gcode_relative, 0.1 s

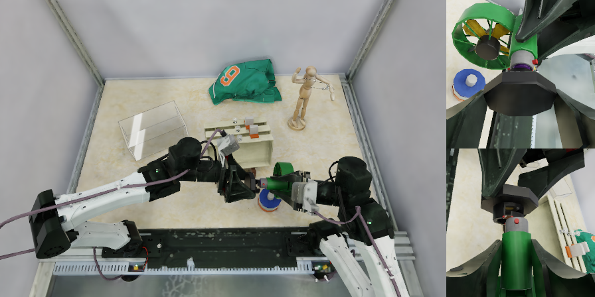R 107 -138 277, 21 96 -19, 84 -8 53, 32. L 115 -74 267, 2 -98 -20, -87 -12 48, 70. Camera -165 -23 952, 50 2 -87, 0 -100 -3

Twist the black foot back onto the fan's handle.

T1 G91 G1 X0.0 Y0.0 Z0.0 A0.0 B0.0 C0.0 S0.0
T2 G91 G1 X-1.0 Y-0.5 Z-0.3 A0.0 B0.0 C-0.1 S29.6
